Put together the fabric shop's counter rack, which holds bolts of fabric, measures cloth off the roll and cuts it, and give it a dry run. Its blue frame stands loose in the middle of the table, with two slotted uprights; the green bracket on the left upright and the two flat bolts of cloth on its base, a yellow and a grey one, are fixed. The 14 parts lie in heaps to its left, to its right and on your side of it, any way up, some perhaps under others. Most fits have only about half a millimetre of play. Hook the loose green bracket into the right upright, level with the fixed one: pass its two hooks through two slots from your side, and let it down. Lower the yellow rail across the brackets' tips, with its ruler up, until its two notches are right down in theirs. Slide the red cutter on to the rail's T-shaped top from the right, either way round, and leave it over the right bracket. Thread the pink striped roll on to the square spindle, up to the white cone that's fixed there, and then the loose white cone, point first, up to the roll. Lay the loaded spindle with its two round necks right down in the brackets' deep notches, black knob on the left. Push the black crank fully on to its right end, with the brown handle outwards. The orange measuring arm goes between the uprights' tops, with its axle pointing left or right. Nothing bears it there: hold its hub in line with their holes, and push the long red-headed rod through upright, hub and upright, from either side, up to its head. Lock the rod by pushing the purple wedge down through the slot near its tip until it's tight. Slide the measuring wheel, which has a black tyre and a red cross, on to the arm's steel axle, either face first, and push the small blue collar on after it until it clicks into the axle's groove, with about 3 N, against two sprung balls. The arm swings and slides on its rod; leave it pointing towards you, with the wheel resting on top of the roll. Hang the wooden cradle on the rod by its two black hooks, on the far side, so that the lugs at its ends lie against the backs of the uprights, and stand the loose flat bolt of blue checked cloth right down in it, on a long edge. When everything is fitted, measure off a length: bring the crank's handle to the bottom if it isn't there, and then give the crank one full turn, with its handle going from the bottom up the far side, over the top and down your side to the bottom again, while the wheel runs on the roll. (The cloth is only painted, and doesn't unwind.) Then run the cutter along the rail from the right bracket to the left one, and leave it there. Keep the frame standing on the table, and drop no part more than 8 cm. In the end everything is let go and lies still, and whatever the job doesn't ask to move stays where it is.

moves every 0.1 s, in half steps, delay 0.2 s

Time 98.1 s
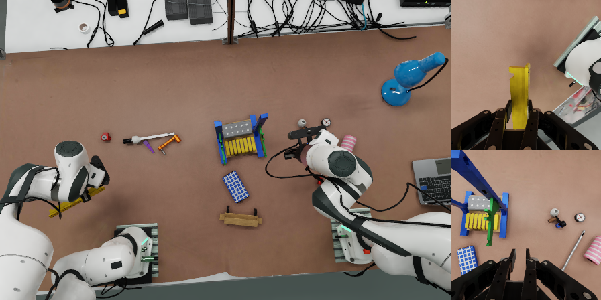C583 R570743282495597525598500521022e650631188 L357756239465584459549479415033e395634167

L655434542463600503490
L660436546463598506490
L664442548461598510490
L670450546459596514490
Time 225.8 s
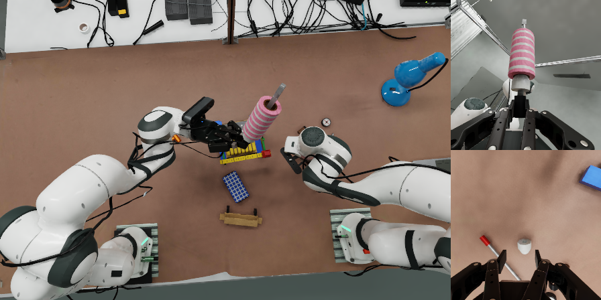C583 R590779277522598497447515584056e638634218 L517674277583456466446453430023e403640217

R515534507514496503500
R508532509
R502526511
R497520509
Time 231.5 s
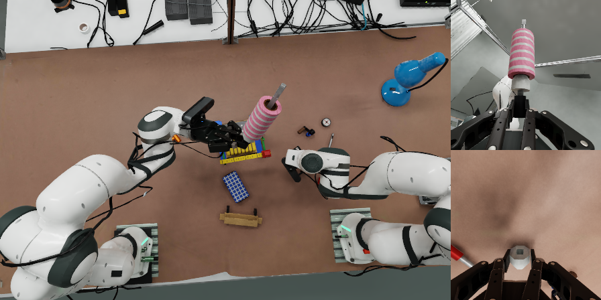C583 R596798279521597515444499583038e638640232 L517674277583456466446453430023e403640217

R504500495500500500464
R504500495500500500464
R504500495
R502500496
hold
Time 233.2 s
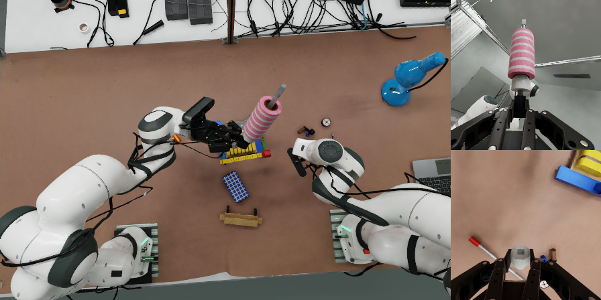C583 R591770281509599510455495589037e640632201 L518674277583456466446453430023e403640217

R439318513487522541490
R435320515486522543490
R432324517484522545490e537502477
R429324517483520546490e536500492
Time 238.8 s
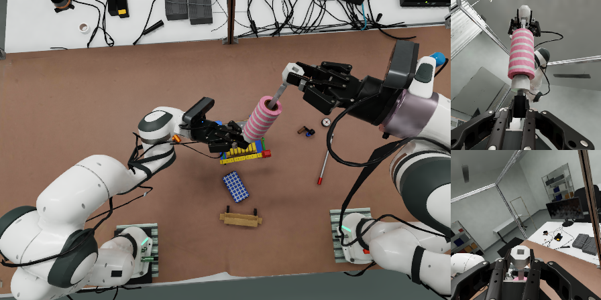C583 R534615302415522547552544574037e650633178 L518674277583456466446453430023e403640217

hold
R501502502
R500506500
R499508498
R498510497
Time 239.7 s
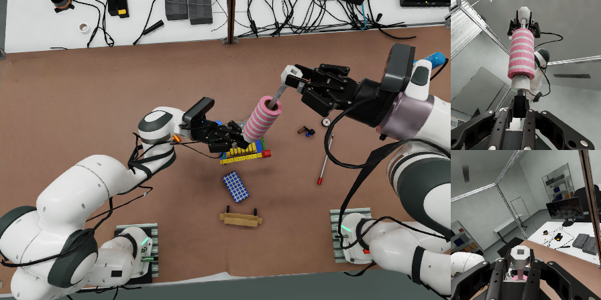C583 R533616302414521547552544574037e650633177 L518674277583456466446453430023e403640217

R498500497
R496498498
R496500501
R497502502
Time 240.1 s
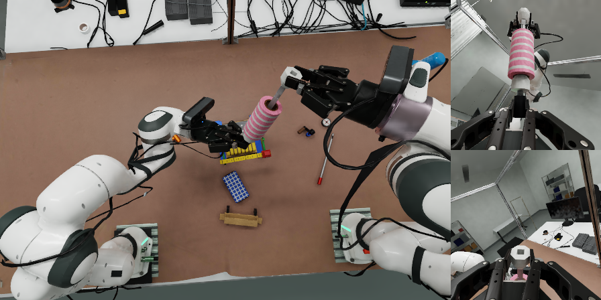C583 R533617302414522547552544574037e650633177 L518674277583456466446453430023e403640217

R499504503
R501504502
R500502500
R501500497
R498500497
R495500496
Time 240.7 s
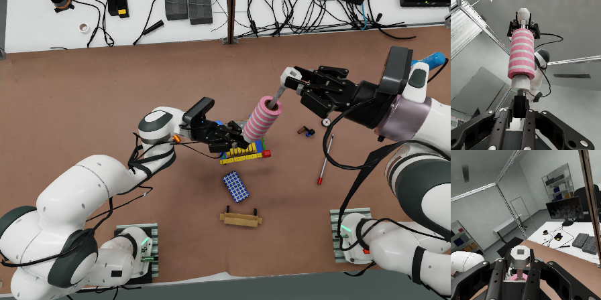C583 R533618301414521547552544574037e650633177 L518674277583456466446453430023e403640217

R494500499
R497502502
R496504501
R497504499
R496506498
R496506498
R496506498
R496504498
hold
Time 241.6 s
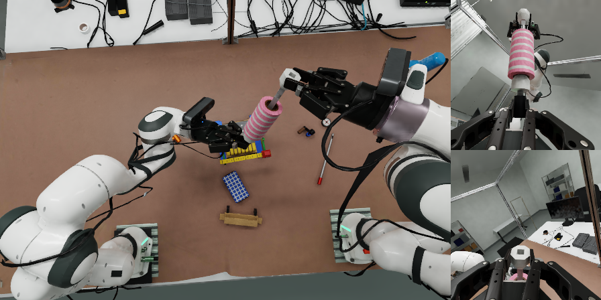C583 R533618301414521547552544574036e651633177 L518674277583456466446453430023e403640217

hold
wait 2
R498506497
R495512493
R493520490
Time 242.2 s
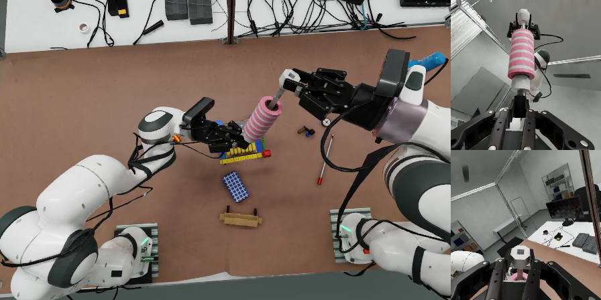C583 R533619301415521547552544574036e651633177 L518674277583456466446453430023e403640217

R492526488
R492524488
R493522490
R497516492499502498490
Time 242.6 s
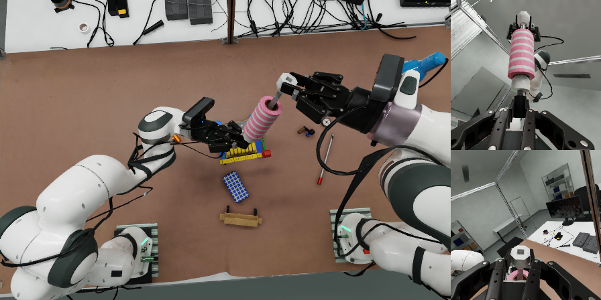C583 R532622300415521547552544574036e651633176 L518674277583456466446453430023e403640217

R498510494499504498490
R497508495
R498506497
R498506497498496501490
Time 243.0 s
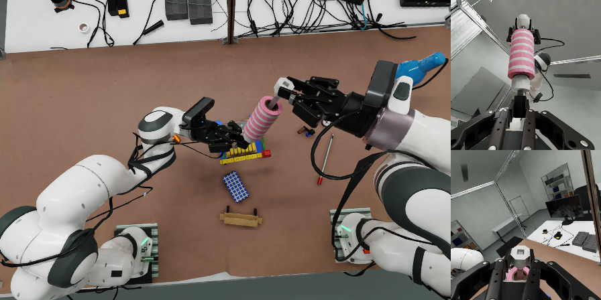C583 R531624299415521548552543573036e651633176 L518674277583456466446453430023e403640217

R498504497501490504490
R498504497501490504490
R498506497499492503490
R495508496497496499490
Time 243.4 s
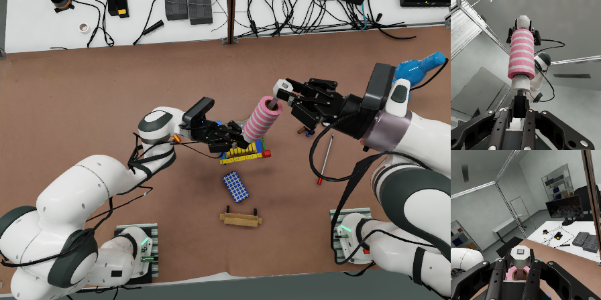C583 R531625298415521548552543574036e651633175 L518674277583456466446453430023e403640217

R495508496496500498490
R491514494
R490520492
R488526489
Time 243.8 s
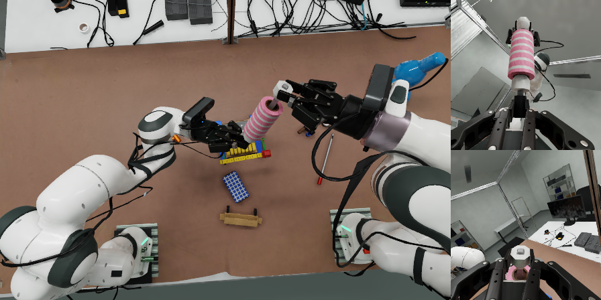C583 R531626298414520547550544575036e652633176 L518674277583456466446453430023e403640217

R488532486
R488530486
R489526488
R492518488
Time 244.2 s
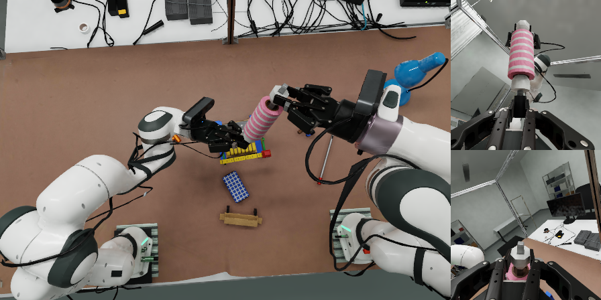C583 R530630297414521547551544574036e652633175 L518674277583456466446453430023e403640217

R494512492
R495506493
R498502497
R497502495
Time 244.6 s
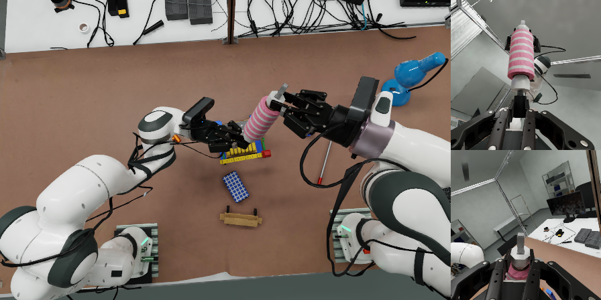C583 R529633295414521547551544574036e653633175 L518674277583456466446453430023e403640217

R497502495
R498502497
R497502495
R497502495
R498502497
R498502497
R496502498
R496502498
R496502498
R496502498
R496502498500500500514
R497502499500500500513
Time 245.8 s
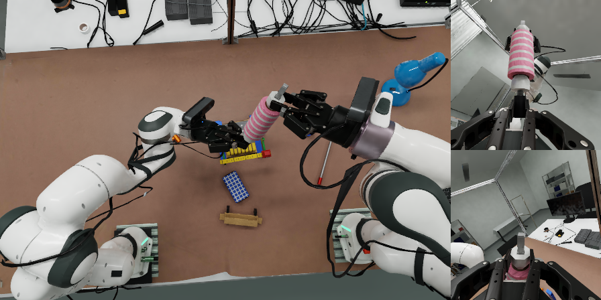C583 R529633295414521547551544574036e653633175 L518674277583456466446453430023e403640217

R497502499500500500513
R499500498500500500508
R503494505
R507490507
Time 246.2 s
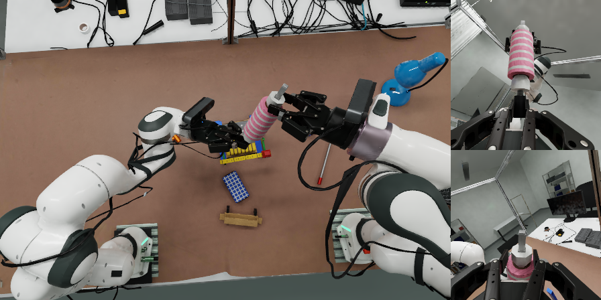C583 R528634294414521547551544574049e653633175 L517674277583456466446453430023e403640217

R507490507
R507490507
R505492507
R503492505
R499494503
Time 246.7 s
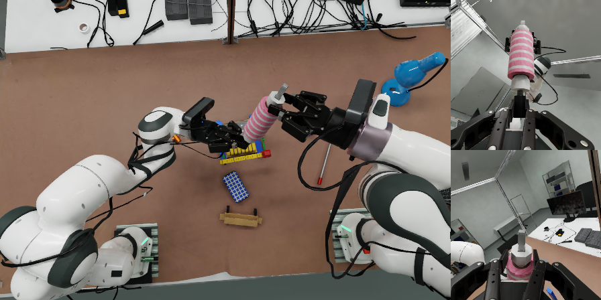C583 R528634294414521547551544574049e653633175 L517674277583456466446453430023e403640217

R514492495 L484512501497504507490
R530488487 L467522501493508512490
R554486473 L437544504487516523490
R574490456 L412564502481524532490
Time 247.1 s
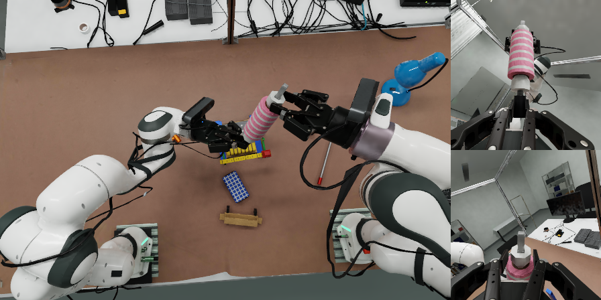C583 R529633295414521548551544574049e653634174 L517674277583456466446452431023e403640217

R577542452492492488500 L391588504475532541490
R573594455486486480500 L381604504470536548490
R562650467480480470500 L391618507466540550490
R552684481475478464500 L405628510465542551490
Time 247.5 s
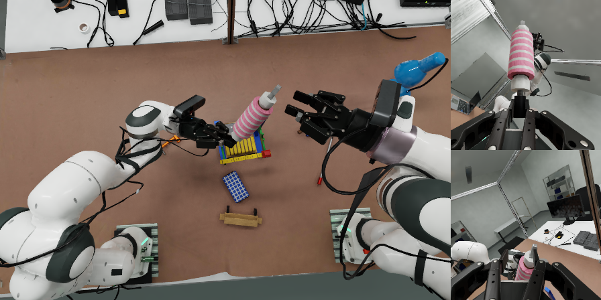C583 R537631292414520546550544575049e657636169 L506682279586466461449437442023e400641218

R545700488475476459500 L430636519462544550490
R539700490475474459500 L449642525462544550490
R538698491477474460500 L473650531461546549490
R534696496477472460500 L485656532462546548490
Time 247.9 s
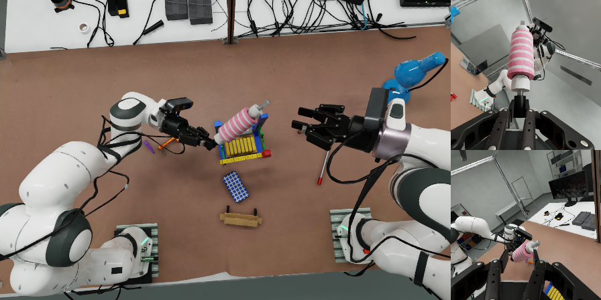C583 R545653289413536534548544576049e660637166 L491699280585483450462415463023e397644224

R534698501476472458500 L504662534461548546490
R535698505476472458500 L517666532463548545490
R536698507476472458500 L525652529468542539490
R537698508476472458500 L527638525474538533490
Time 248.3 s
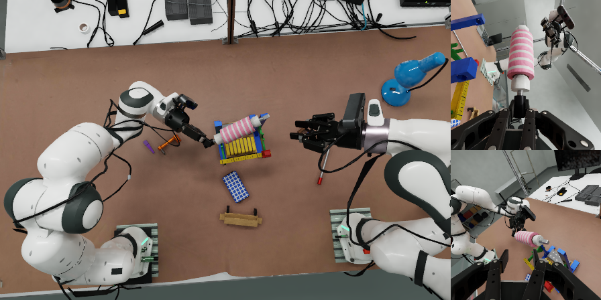C583 R550676287416551520546544577049e660636169 L488717283579493439479404484023e398653237

R539698507476472458500 L519616516481530522490
R541696506476472458500 L507600510489522515490
R541686506476472461500 L497582502495516506490
R538674506477472463500 L491570497498512504490
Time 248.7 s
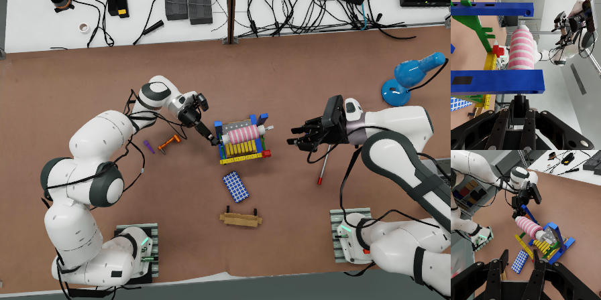C583 R556706287427568502544545578049e655632182 L493737288569497428497400501023e403672252

R532644507480476468500 L487548492498512501490
R526620509482480471500 L489534491498510501490
R520592508485482479500 L491524487500510500490
R518572505488484482500 L493520486500510500490
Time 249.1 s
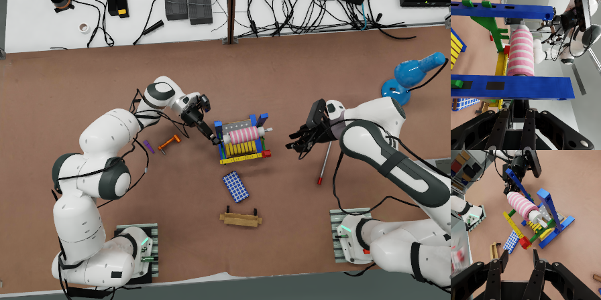C583 R561730287438578488542545579049e649630196 L494745290568497427499400503023e405679256

R515548504491488484500 L491520484500510500490
R514532503494492487500 L491522484500510500490
R511520502495494489500 L494520487500508500490
R512514499496494491500 L497516492
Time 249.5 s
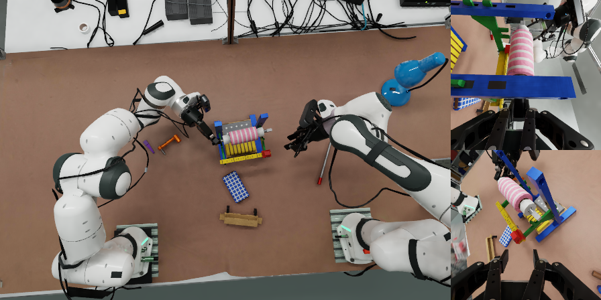C583 R562739288443580482541546579049e646631204 L493745289567497426499400503023e405680256

R512514499496494491500 L499510498
R513516498496494491500
R510516500494496492500
R506512501495498493500 L497496499
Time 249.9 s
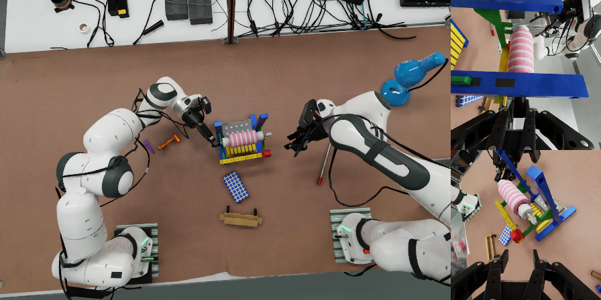C583 R562739288444581481540546579049e646631205 L493748288565497424500400504023e406681257

R501508502 L499496498
R498504501 L499498498
L501498497
L501498497
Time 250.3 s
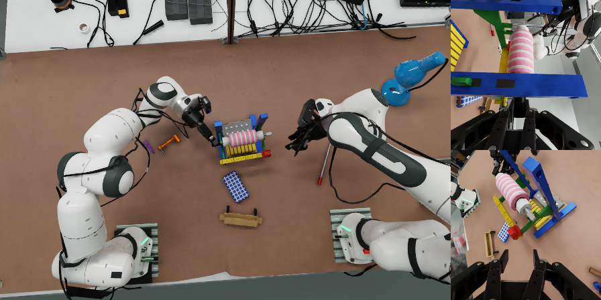C583 R563741288447582479540546579049e645631207 L493748288565497424499400503023e406682257

R501496497 L501498497
R502496499
R501496497
R501498497
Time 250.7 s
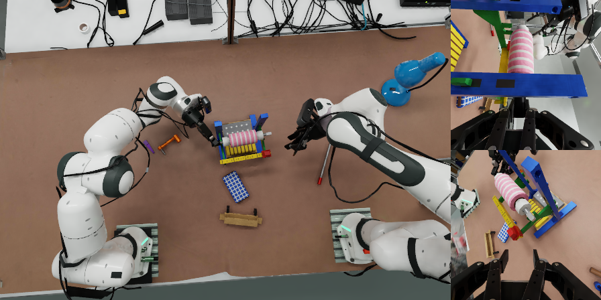C583 R563741288448582478540546579049e645631207 L493748288565497424499400503023e406682257

R502498496
R502498496
R502498496
R502498496 L499502498
R502498496 L498506497499500498490
R502498496 L498510497
R502498496 L499514498
R502498496 L500514500
L501516502
L501516502
L502518503
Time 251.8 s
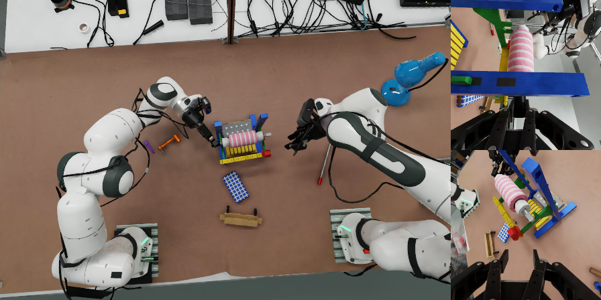C583 R563741288447582478540546579049e645631207 L492748288564497424499400503023e406682257

L502520503
L502520503
L501522504
L501522504
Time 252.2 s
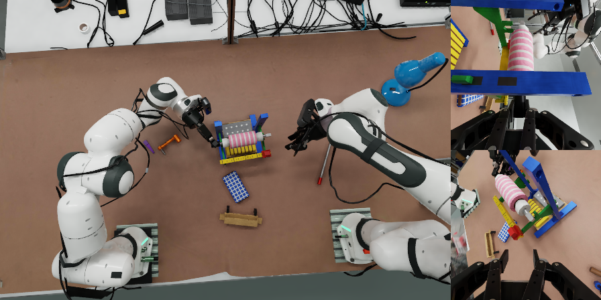C583 R563741287448582478540546579049e645631206 L492749287564497423499400503023e406682257

L502522506
L500522507
L500522507
L500524507
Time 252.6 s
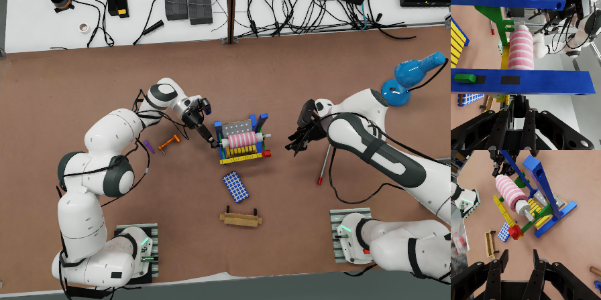C583 R563741287448582478540546579049e645631206 L492750287564497423498400503023e406683257

L503524508
L503524508
L503526508
L503528508
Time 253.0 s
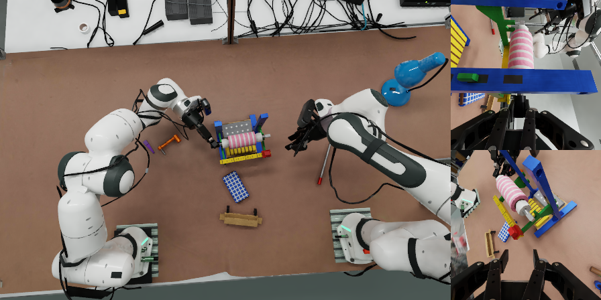C583 R563741287448582478540546579049e645631206 L492750287564497423498400503023e406683257

L503530508
L503532508
L503532508
L503532508
L503532508
L503532508
L503532508
L503532508
L503532508
L503532508
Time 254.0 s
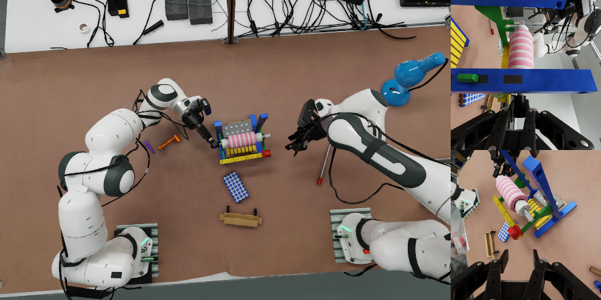C583 R563741287448582479540546579049e645631206 L492750287564496423497400503023e406683258

L503532508
L503532508
L505532507
L503532508
L503532508
L503524505
L503518505
L502512503
L501504502498500501490
L500498500
L499492498
L502490503
L506488508498498504490
L506488508
L506488508
L506488508
L506488508
L506488508
L506490508
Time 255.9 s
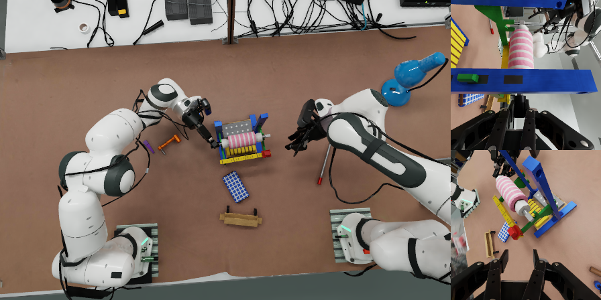C583 R563741287448582479540546579049e645631206 L492750287564496423497400503023e406684258

L503490505
L501490502
L500488500
L499490498
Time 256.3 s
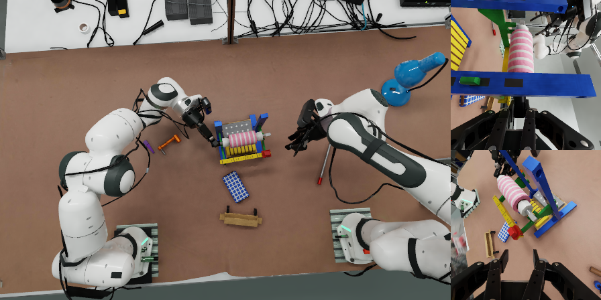C583 R563741287448582479540546579049e645631206 L492750288564497424499400503023e406684258

L499492498
L499496498
L499496498
L498498497
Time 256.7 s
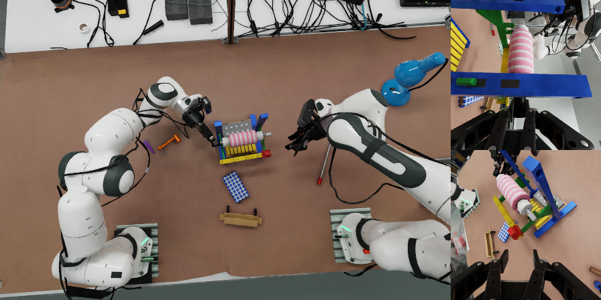C583 R563741287448582479540546579049e645631206 L493749288564497424499400503023e406683258

L499498496
L499498496
hold
hold
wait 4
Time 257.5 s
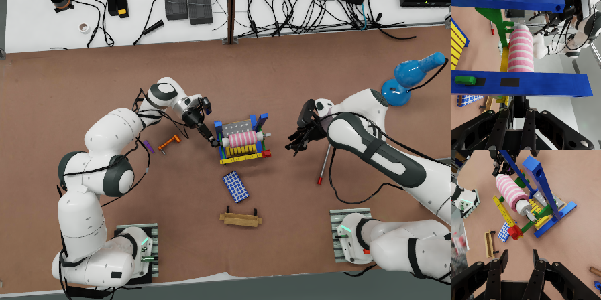C583 R563741287448582479540546579049e645631206 L492749288564496423499400504023e406683258

hold
L501500504
L502502506
L502504506
L503508505
L505508504
L505508504
L504510502
L501510502
L501510502
L501512504
L502512506
L505512507
L505514504
L505514504
L504514502
L503514501
L501516502
L501516504
L501518504
L501520504
L501522504
L499524506
L499524506
L499526506
L500526507
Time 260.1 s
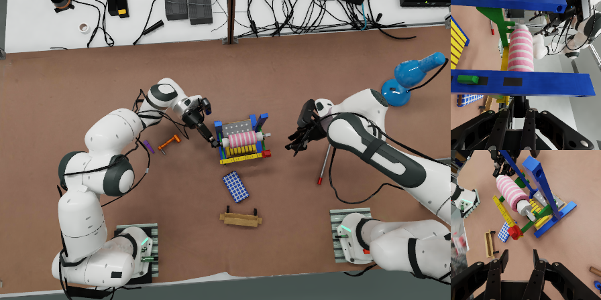C583 R563741287448582479540546579049e645631206 L492750288564495424499400505023e406684258

L502526506
L502528506
L502528506
L500526507
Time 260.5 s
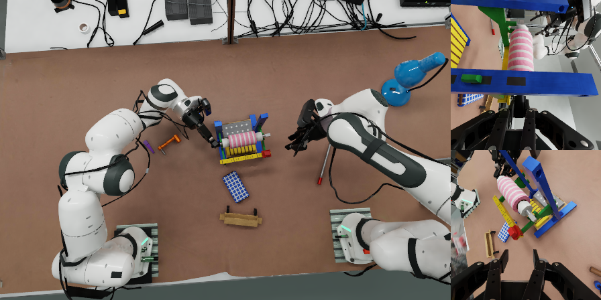C583 R563741287448582479540546579049e645631206 L492751288565495424499400506023e405684258

L500524507
L501522509
L501522509
L501522509
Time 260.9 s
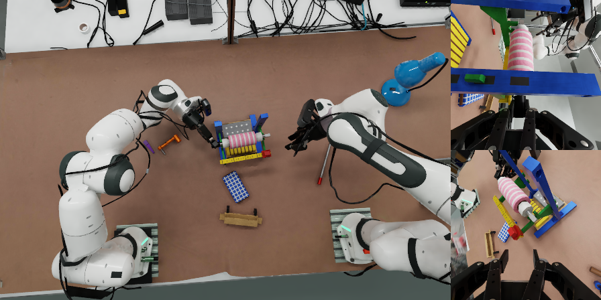C583 R563741287448582479540546579049e645631206 L492752287565495424499400506023e406685258

L500520507
L499516506
L499510503
L497506499
